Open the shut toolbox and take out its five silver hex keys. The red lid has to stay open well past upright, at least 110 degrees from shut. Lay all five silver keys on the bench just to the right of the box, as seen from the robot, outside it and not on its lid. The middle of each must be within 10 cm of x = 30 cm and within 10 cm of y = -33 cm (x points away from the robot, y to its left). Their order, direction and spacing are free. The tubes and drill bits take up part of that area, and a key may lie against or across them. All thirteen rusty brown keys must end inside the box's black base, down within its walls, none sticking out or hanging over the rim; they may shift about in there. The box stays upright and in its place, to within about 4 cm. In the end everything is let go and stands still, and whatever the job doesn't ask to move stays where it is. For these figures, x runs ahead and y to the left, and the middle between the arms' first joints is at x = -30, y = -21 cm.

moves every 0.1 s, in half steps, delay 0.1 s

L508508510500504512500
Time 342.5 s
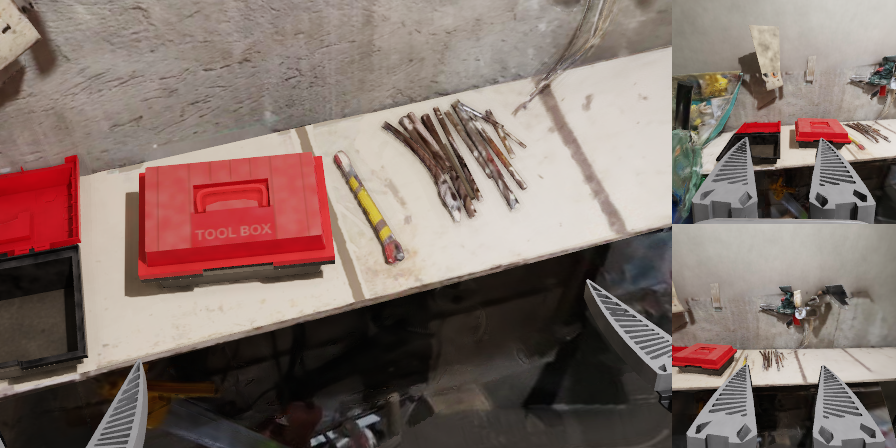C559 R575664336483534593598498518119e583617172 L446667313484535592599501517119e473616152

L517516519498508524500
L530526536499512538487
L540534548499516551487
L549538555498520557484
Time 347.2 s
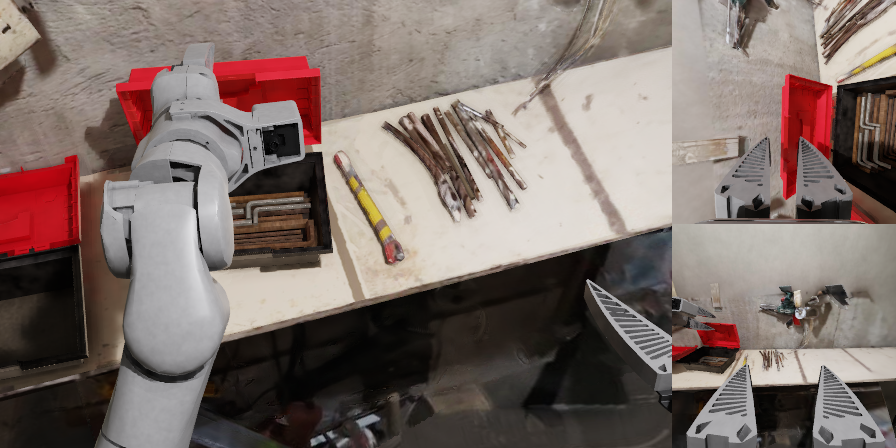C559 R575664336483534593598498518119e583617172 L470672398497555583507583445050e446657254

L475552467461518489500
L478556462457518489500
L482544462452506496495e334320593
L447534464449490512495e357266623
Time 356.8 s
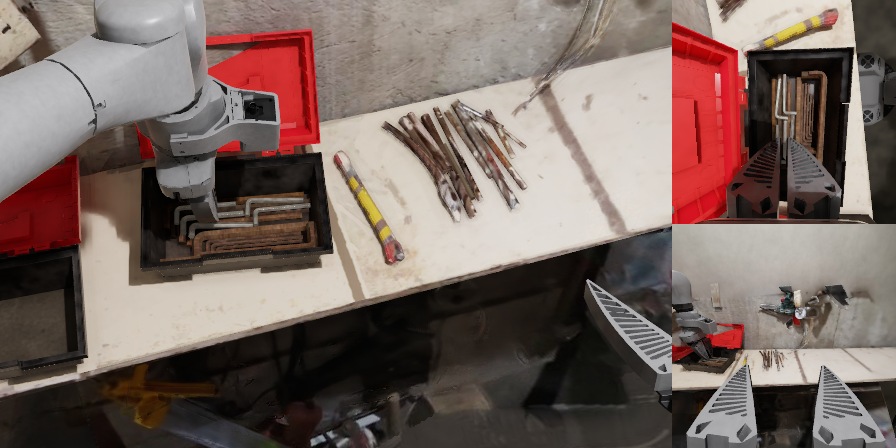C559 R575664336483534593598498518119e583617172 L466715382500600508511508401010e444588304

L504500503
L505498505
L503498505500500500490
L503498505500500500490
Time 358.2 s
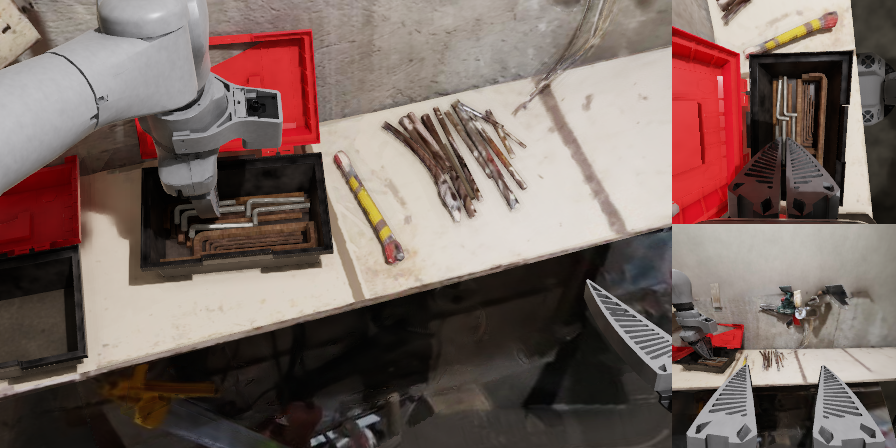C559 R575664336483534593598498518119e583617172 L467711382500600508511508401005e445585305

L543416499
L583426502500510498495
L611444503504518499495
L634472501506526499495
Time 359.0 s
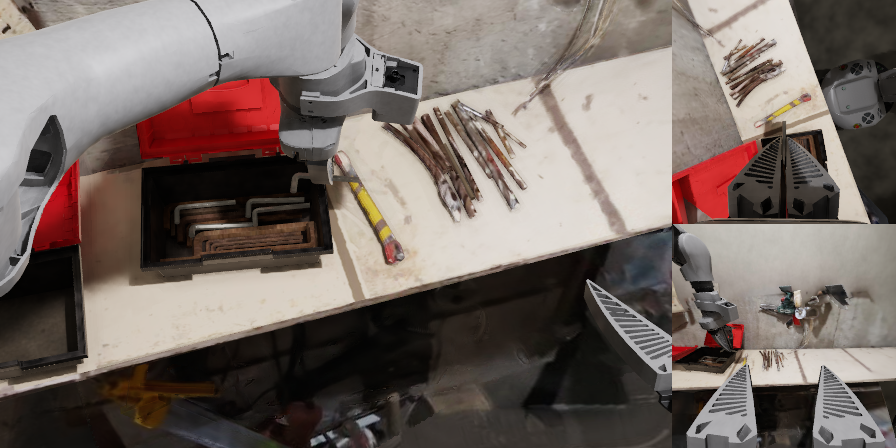C559 R575664336483534593598498518119e583617172 L504696383503599513487513402005e458578308

L642518500511540498495e581512504
L612546497506528499495
L580566496502514500495
L542580493
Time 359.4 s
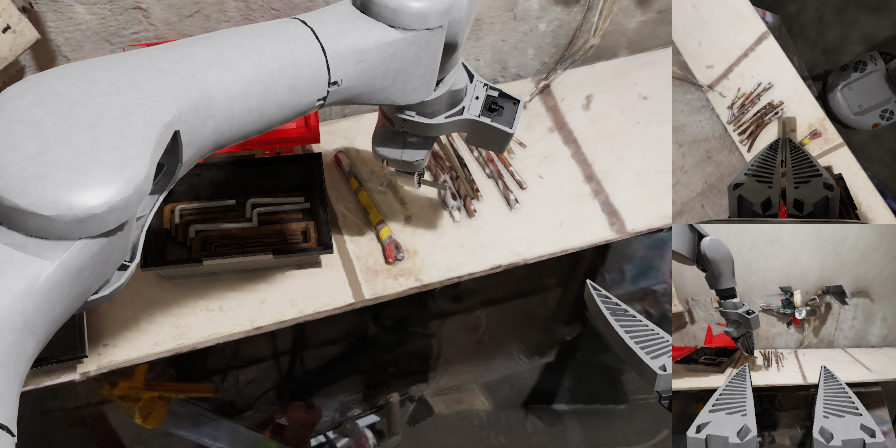C559 R575664336483534593598498518119e583617172 L528702385507598518468520407005e472582308

L520584491
L507562493
L505540493
L505518497500502500516
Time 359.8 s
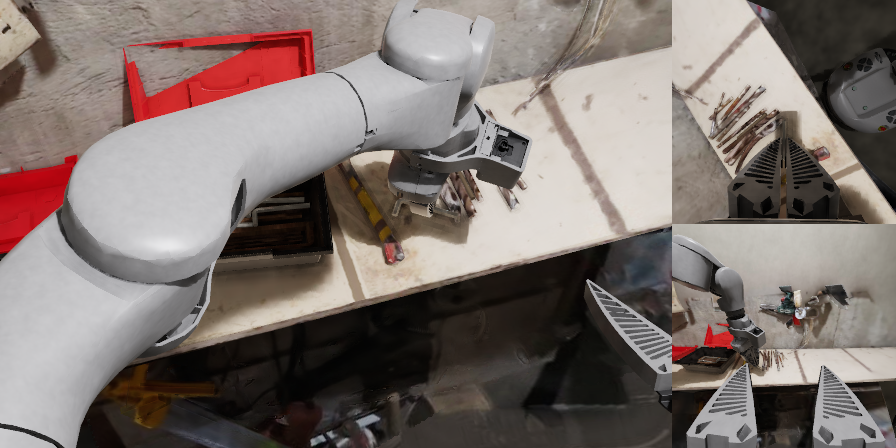C559 R575664336483534593598498518119e583617172 L531715384507598518467519408005e480591307

L503508496500502500516
L502504498500502500514
L502504498
hold
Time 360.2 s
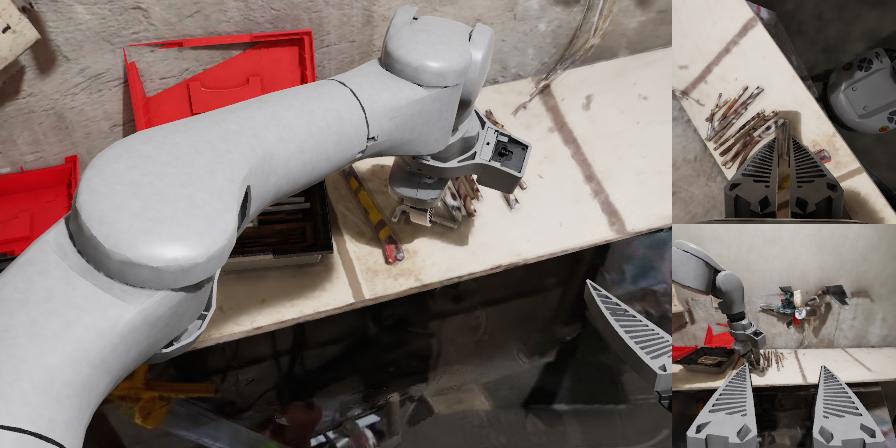C559 R575664336483534593598498518119e583617172 L531716384507598518467519408019e481592307

L502502498
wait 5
L500480500
L500458500
L485422504
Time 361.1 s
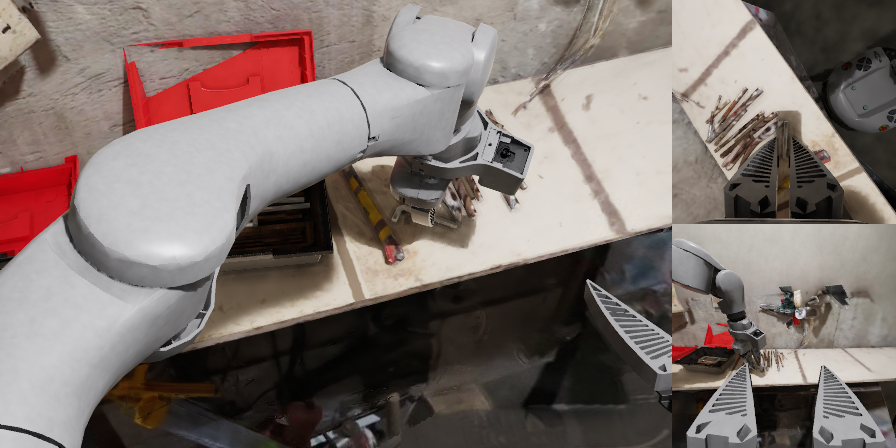C559 R575664336483534593598498518119e583617172 L532714383507598518465519408019e478589308

L473398503
L428416508498480500500
L389444509494462501500
L369472508491458503500
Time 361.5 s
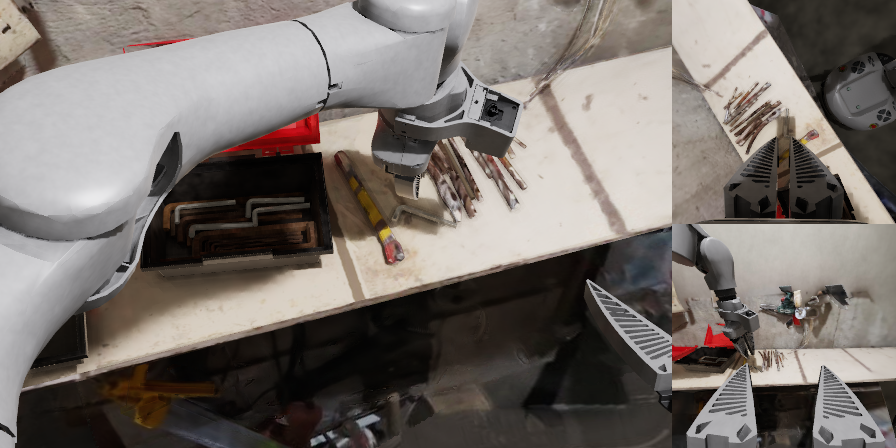C559 R575664336483534593598498518119e583617172 L522700383506598516473517405019e470581309

L369486506492460501500
L376496503492462501500
L380500502492462501500
L418514502496476499500
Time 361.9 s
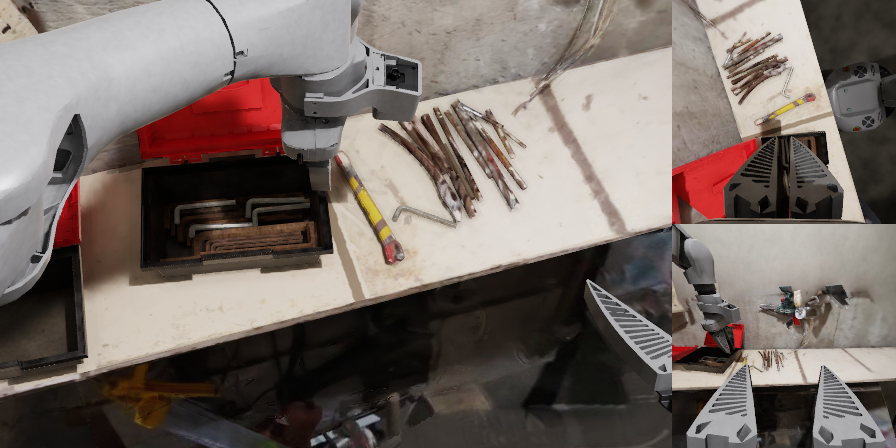C559 R575664336483534593598498518119e583617172 L494698384500599511502511401019e459579308

L451528502498490500500
L482522499
L494508499
hold
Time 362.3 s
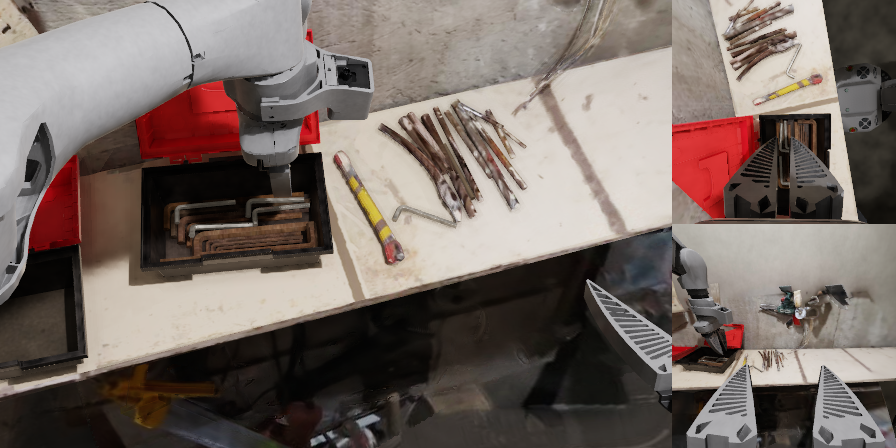C559 R575664336483534593598498518119e583617172 L488702384500600510506510401019e456581308

hold
L501520504
L503540507502498500500
L505552505
L504554503
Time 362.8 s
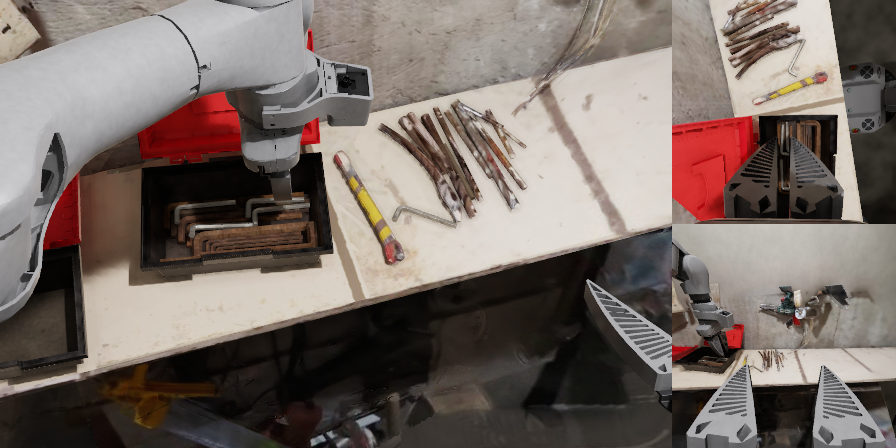C559 R575664336483534593598498518119e583617172 L488708385499599511507511401019e458584308

L502542500
L502530500
L502518502
L502512500
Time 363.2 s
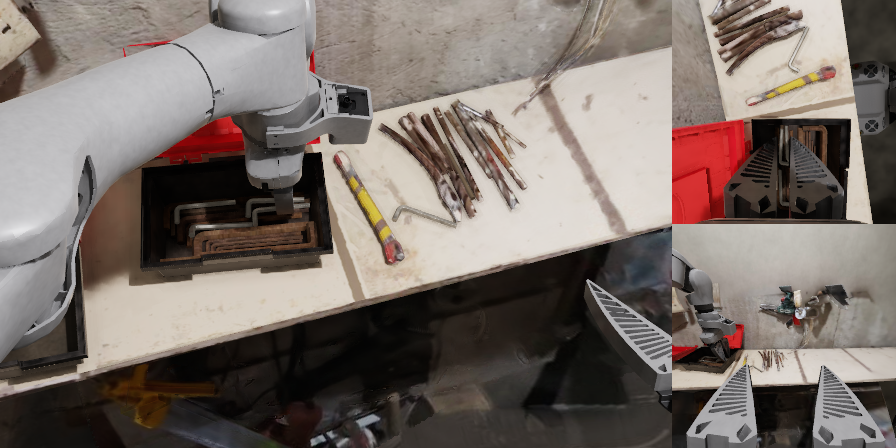C559 R575664336483534593598498518119e583617172 L488714386500599511507511401019e460588308

L502504500
hold
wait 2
L500500502500500500494
L500500502500500500494
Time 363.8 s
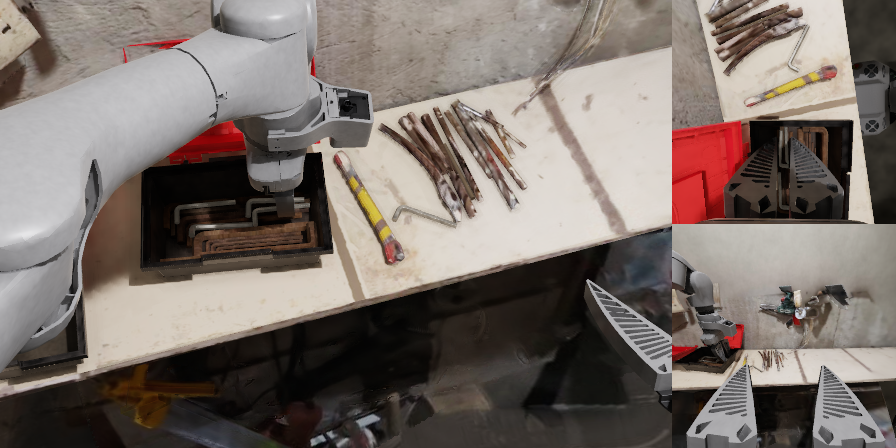C559 R575664336483534593598498518119e583617172 L489715386500599511507511401019e461589308

L500500500500500500490
L500500498500500500492
L500500498500500500494
L498500500500498500495
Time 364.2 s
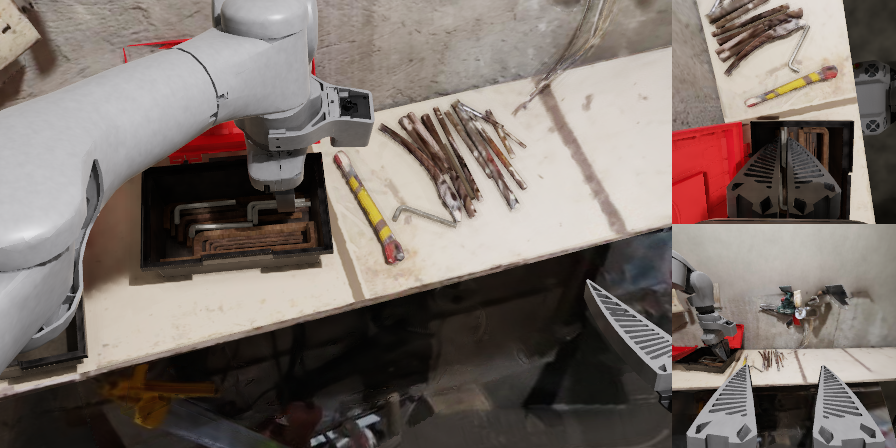C559 R575664336483534593598498518119e583617172 L489715386500599511507511401009e461589308

L498500500498498500495
L500500500498498500504
L505500497
L503500496
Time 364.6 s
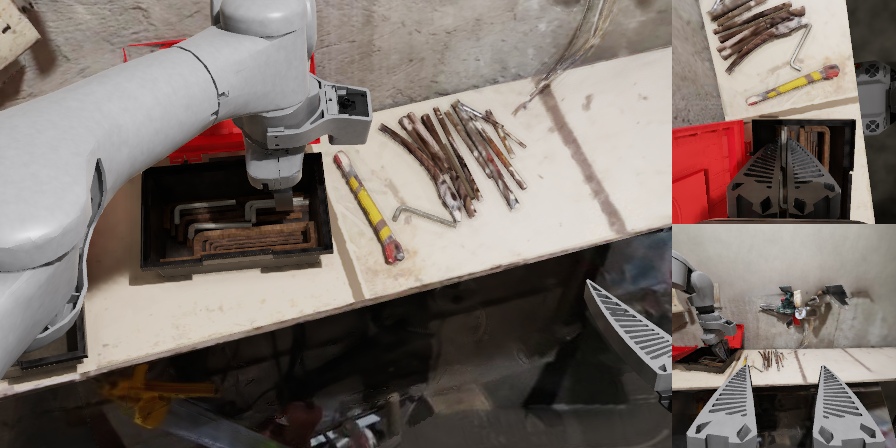C559 R575664336483534593598498518119e583617172 L488715386499599511508511401008e461589308

hold
hold
hold
L500478498
L501456494
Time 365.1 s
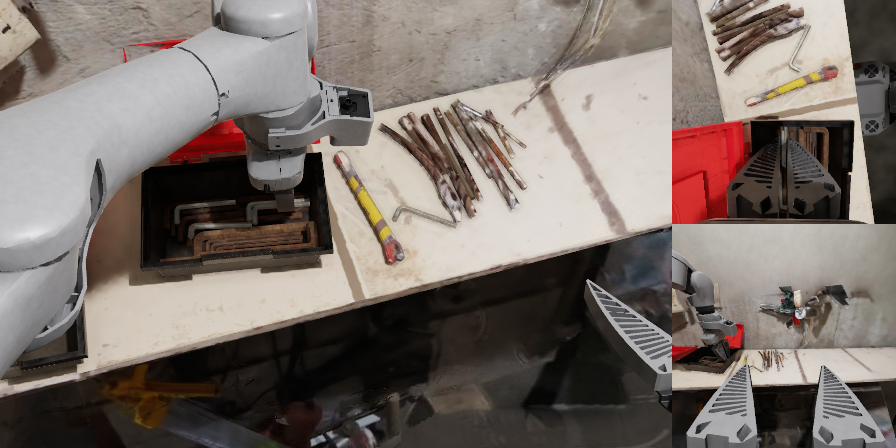C559 R575664336483534593598498518119e583617172 L489714385500600510508510401009e460587308

L499420496
L501396496
L550418490504518501500
L598452483504538501500
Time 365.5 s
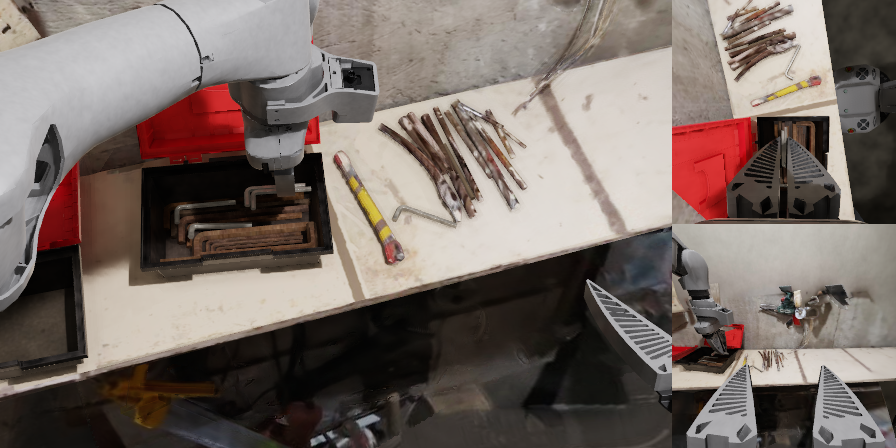C559 R575664336483534593598498518119e583617172 L492699383500600510504510401009e458580308

L630480476502548500500
L638492475502550500500
L641504472500556502500
L641512474500560502500
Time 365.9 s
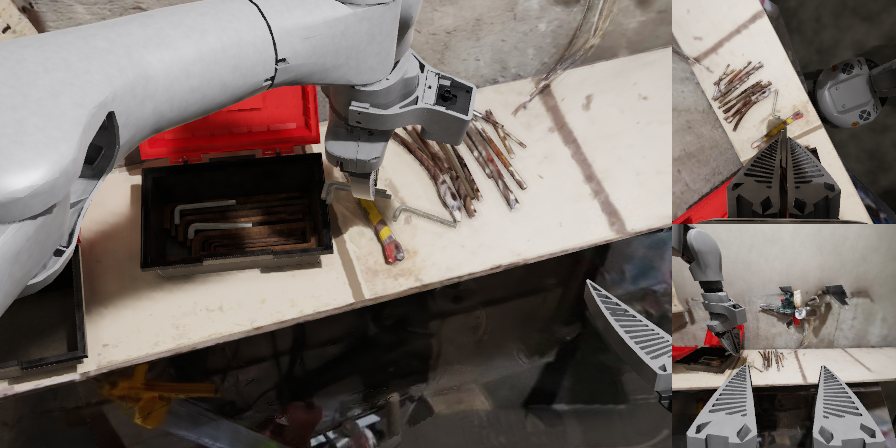C559 R575664336483534593598498518119e583617172 L519697378503599510469510405009e468578308

L614542477500542500500
L583568480500522500500
L541584489502510500500
L519584495
